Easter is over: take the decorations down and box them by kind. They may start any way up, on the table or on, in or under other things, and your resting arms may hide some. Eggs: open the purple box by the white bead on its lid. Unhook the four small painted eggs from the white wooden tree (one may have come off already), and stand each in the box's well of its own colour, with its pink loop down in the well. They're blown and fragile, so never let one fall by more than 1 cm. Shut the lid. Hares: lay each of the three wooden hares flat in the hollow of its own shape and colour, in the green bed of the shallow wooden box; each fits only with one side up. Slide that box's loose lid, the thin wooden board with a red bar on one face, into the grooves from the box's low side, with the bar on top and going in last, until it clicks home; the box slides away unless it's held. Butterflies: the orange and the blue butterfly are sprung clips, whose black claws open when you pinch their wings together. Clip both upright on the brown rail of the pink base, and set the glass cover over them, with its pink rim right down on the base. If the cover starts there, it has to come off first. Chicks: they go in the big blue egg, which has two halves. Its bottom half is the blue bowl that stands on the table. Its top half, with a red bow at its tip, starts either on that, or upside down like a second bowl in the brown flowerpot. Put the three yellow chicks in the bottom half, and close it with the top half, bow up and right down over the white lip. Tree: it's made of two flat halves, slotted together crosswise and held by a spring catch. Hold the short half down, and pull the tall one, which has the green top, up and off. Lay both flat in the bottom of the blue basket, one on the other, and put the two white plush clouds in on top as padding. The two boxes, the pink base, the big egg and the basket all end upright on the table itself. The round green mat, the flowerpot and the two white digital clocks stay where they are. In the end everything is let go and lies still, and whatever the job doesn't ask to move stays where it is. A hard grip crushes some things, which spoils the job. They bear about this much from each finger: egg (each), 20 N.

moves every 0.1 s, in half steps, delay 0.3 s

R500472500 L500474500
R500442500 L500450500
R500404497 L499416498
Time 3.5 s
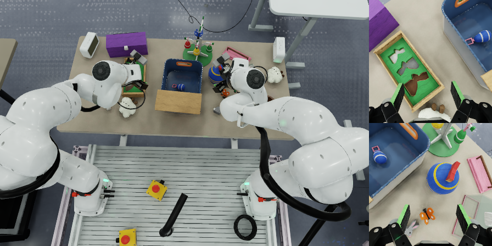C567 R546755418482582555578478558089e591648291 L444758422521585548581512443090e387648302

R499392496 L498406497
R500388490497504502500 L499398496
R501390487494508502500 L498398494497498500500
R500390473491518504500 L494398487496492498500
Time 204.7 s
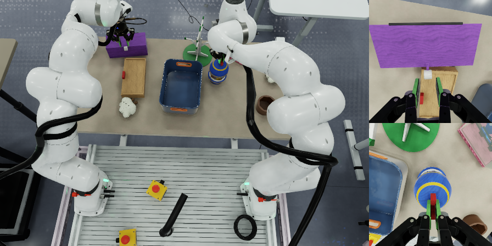C567 R545746439501600500598499521011e584656330 L422755473501600500600499509036e403669356

R500524503
R500516503
R500514503
R501514502
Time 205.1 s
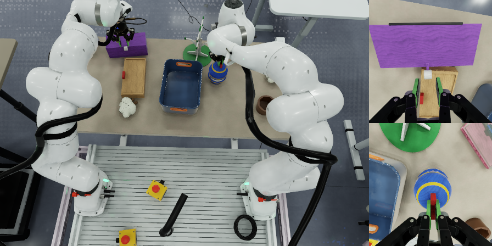C567 R545751439501600500598499521011e584657331 L422755473501600500600499509036e403669356

R501516502
R500518503
R500516503
R500516503
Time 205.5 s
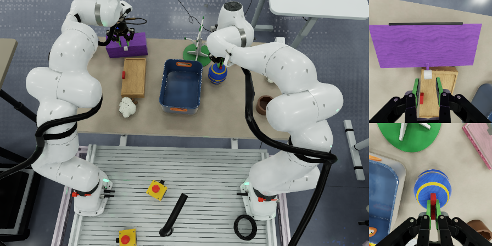C567 R545754439501600500598499521011e584657332 L422755473501600500600499509036e403669356

R500510503
R500504503
hold
hold
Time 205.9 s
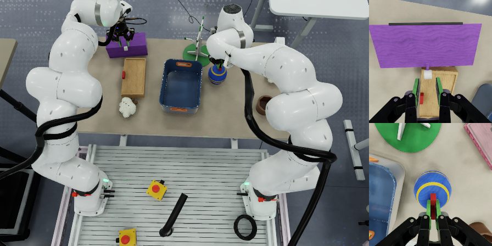C567 R545757439501600500598499521011e584658333 L422755473501600500600499509036e403669356

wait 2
R501500502500498500540 L521490502500488493492
R501498502500498500540 L545480505498474484492
R500498500500500500540 L573480507496464473495
R499498498500500500530 L586488508493458469500
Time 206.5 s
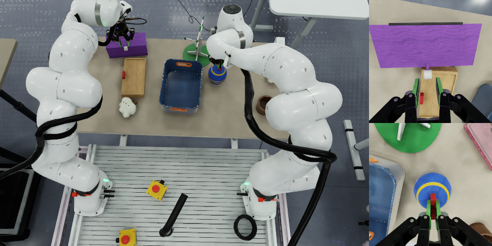C567 R545757439501600500598499521011e584658333 L423755473501600500599499511034e403669356

R499474498500500500520 L592496509490456465500
R499450498500500500511 L591496512487454465500
R501440502501492509500 L586496511485454464500
R501450504503486518500 L584498512480456465500
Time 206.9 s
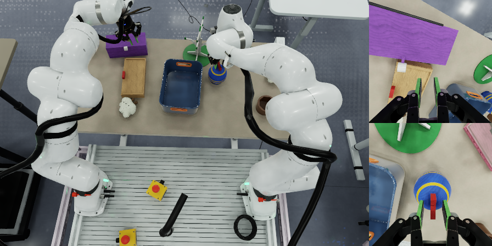C567 R545756440501600501598499521045e584657332 L438751474521598499590481539028e403670357

R506476523509476533500 L583500510477458464500
R504486537513468542500 L583498510476458466500
R504496541518468546500 L583498510473460465500
R502498540518470543500 L585498509470462465500
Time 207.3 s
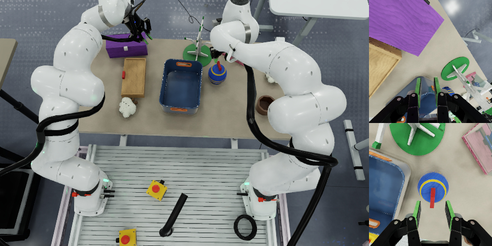C567 R545746442492600504596506529051e586656330 L457751476546589498564468570028e404672360

R495500538522472541500 L587502512469464466500
R496500539524472542500 L587504512467464467500
R496498539529472541500 L593502510465468468500
R493498539529474541500 L590502510465472468500
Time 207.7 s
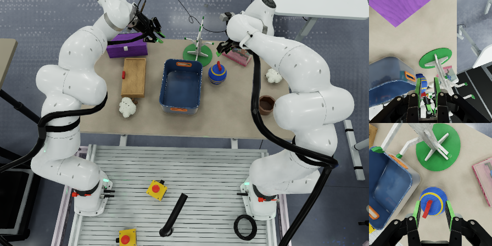C567 R546745451461591511581529551051e590656331 L475750478568574497532474591028e405676363

R489498540532476541500 L573506510473480475500
R487498541534476542500 L556510510479486481500
R486496542537478542500 L528504505490494490500
R481494543540480543500 L508500504
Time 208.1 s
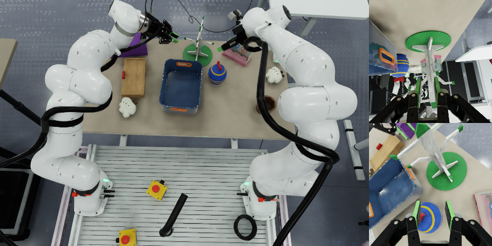C567 R546745459434573518559536572051e596659336 L493751479583556498507494600028e407682368

R472494544544484545500 L496496501
R468496542545486544500
R459494539544490542500
R452490536543492541500
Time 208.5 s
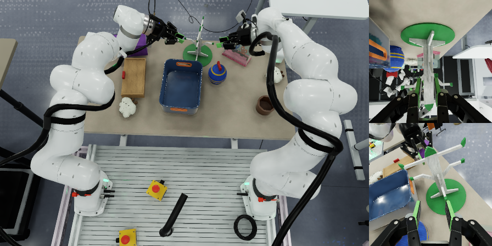C567 R543745468413544522537527589051e604667346 L499752480587550498502500600028e408686370

R452490526535496532500
R458490520527500525500
R477488509516500513500
R492488503505500507500
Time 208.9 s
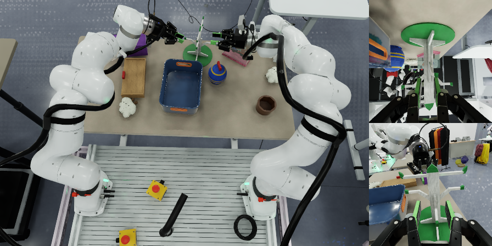C567 R534745475403511524525507597051e612678356 L499752480587550498502500600028e408685370

R506490501
R502492499
R499494498
R499494498
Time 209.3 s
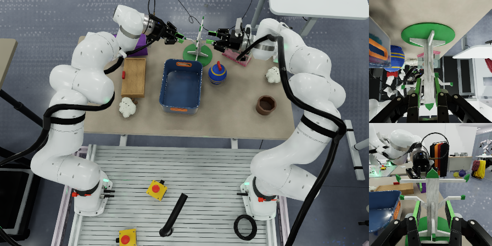C567 R530745477403500525525500597051e613684359 L499752480587550498502500600028e408685370

R500496500
R503496500
hold
hold
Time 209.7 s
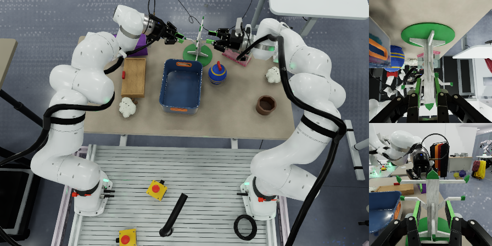C567 R530745477403500524524500597051e613684359 L499752480587550498502500600028e408685370

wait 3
R481500504
R460498509
R450500513
R459502514
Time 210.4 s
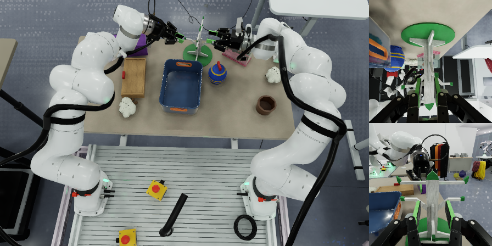C567 R530744477403500524524500597051e613684360 L499752480587550498502500600028e408685370

R476500512
R481498511
R487500509
R495502506
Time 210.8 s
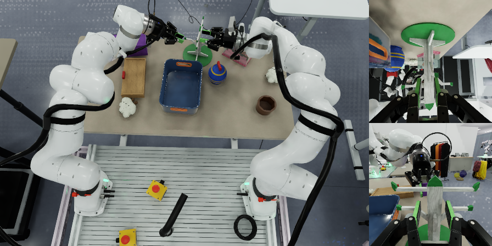C567 R521744478403500524524500597051e610685361 L499752480587550498502500600028e408685370

R502500503
hold
hold
hold
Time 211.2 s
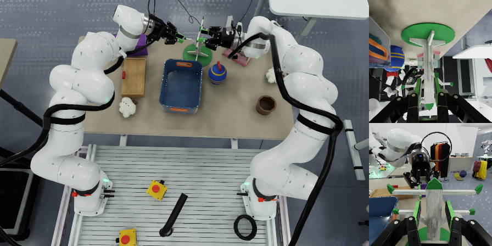C567 R519744479403500524524500597051e609686362 L499752480587550498502500600028e408685370

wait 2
R498500501502500499460
R498500501502500499460
R500502500500500500460
R500502500500500500462
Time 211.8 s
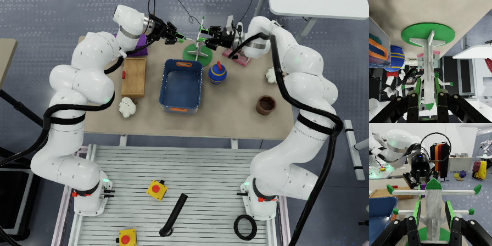C567 R519744480403500524524500597050e609686362 L499752480587550498502500600028e408685370

R500502500500500500470
R500502500500500500470
R500498500500494500470
R500494500502488499490
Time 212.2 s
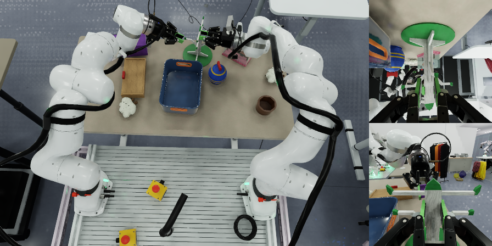C567 R519744480403500524524500597030e609686362 L499752480587550498502500600028e408685370

R500496500499484498490
R501496502499484498490
R500498500500482500490
R501498502498484501490
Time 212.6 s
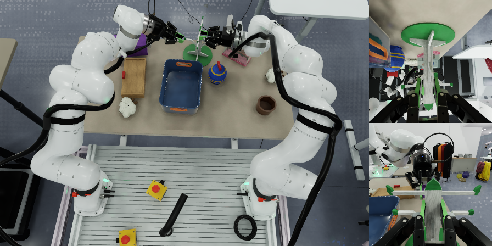C567 R519743479402500519519499598030e609688363 L499752480587550498502500600028e408685370

R501502502498484501490
R500504500500484500490
R498502501500490500490
hold
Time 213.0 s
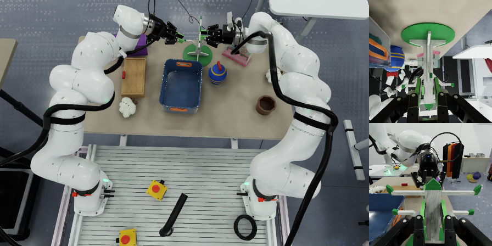C567 R519744479400500508508500600030e608694367 L499752480587550498502500600028e408685370

hold
hold
L518510505500504500500
L536518509498508501500
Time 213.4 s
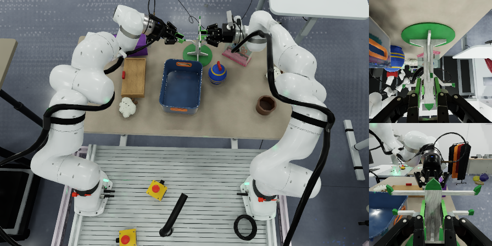C567 R519744479400499502502500600030e607698369 L499752480587550498502500600028e408686370

L543522509498506501500
L535518507
L522510499
L520508501
L511508502
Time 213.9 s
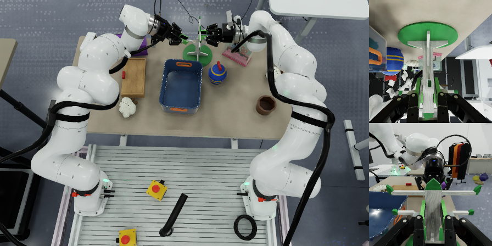C567 R519744479400500502502500600030e607698369 L505756481586551495506501600028e411692373

L502502503
hold
hold
hold
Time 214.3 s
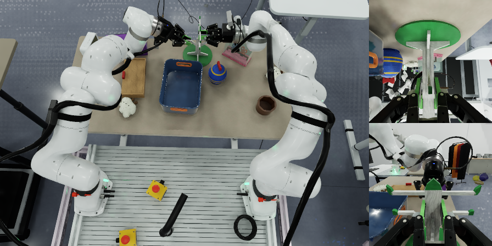C567 R519744479400500502502500600030e607698369 L508757480586551495506500600028e413694373

hold
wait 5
L500500500500500500472
L500500500500500500472
L500500500500500500476
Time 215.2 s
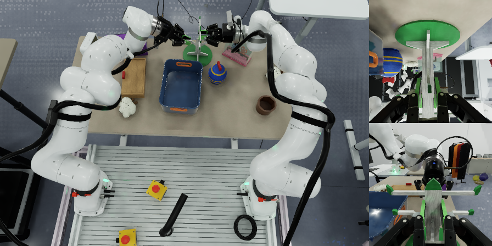C567 R519744479400500502502500600030e607698369 L508757481586550495506501600028e412694373

L500500500500500500486
L500500500500500500494
L500500500500500500494
R500494500 L500500500500500500494
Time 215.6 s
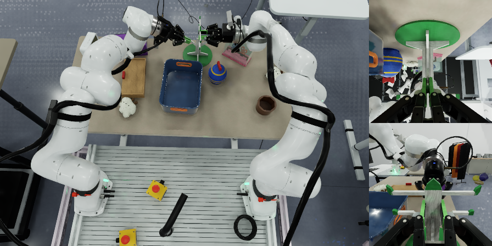C567 R519744479400500502502500600030e607697369 L508757481586550495506501600007e412694373

R500484500
R500474500
R500462500
R500442500
R500426500 L498506501
R500418500
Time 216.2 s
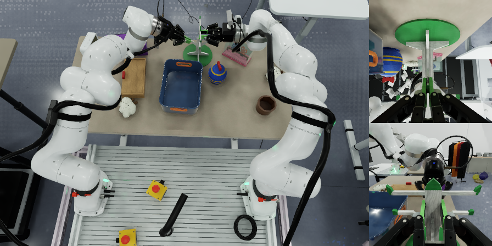C567 R519743479400502502502500600030e607696368 L508756481586550495506501600006e412694373

R500416500 L498504501
R499406498500498507490 L496512498
R499396498500498507490 L492522499
R503388500501498509490 L487532499
